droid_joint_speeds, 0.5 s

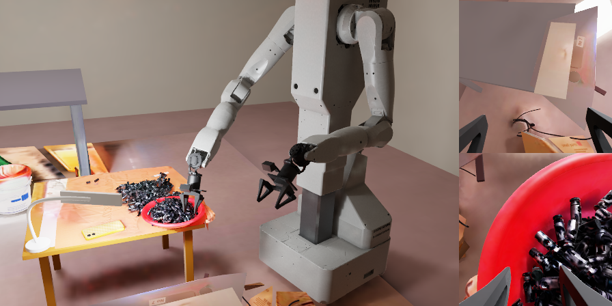R joints -36 -21 63 46 -36 -29 13, 662 -116 54, 36 29 -88, 61 -79 -1, 43. L joints -7 8 1 -96 1 39 -1, 589 293 237, 77 9 -63, 1 -99 -13, 89. Torso joints -310. Base. Camera 1453 1257 885, -55 -76 -34, -81 59 0

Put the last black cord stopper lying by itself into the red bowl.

[0.09, -0.31, -0.18, 0.82, -0.14, -0.48, -0.26, 0.34, 0.00, 0.00, 0.00, 0.00, 0.00, 0.00, 0.00, 0.01, 0.000, 0.000, 0.000, 0.000]
